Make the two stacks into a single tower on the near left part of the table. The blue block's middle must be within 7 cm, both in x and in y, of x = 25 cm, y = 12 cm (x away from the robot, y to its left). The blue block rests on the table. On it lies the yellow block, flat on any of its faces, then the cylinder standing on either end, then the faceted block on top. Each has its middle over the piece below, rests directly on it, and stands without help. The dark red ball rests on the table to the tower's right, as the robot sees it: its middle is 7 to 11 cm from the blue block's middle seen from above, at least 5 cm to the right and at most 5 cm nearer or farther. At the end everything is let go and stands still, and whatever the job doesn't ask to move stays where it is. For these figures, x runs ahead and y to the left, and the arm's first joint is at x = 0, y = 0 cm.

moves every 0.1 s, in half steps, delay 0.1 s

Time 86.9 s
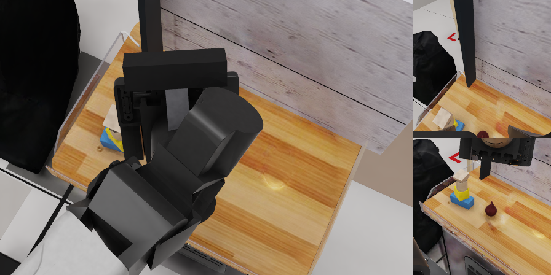C570 R495653311492554584600502508073

hold
hold
hold
hold
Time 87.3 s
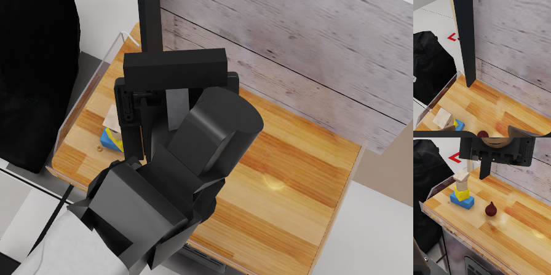C570 R495653311492554584600502508073

hold
hold
hold
hold
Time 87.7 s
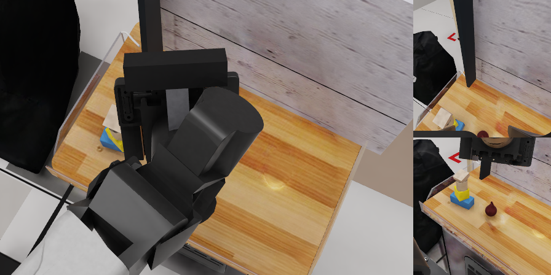C570 R495653311492554584600502508073

done
